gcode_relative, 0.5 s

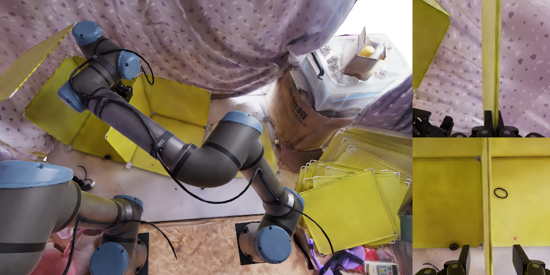R 586 259 387, 0 0 -100, -36 -93 0, 49. L 457 575 568, 93 -36 0, 18 46 87, 5. Camera 64 -7 1098, 41 -8 -91, -9 -99 5

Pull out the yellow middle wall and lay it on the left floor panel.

T1 G91 G1 X-0.1 Y0.9 Z-29.4 A-0.2 B0.2 C0.0 S39.6
T2 G91 G1 X0.0 Y0.0 Z0.0 A0.0 B0.0 C0.0 S0.0
